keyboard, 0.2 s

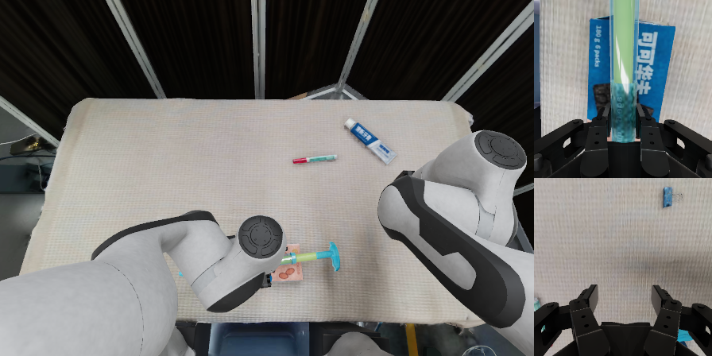R 321 680 191, -2 100 1, -2 1 -100, 60. L -6 771 75, 0 100 -2, -13 2 99, 25. Camera 852, 1 93 37, 100 -1 0

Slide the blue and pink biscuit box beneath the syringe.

R> d2 r1 w1 L> f2 x25
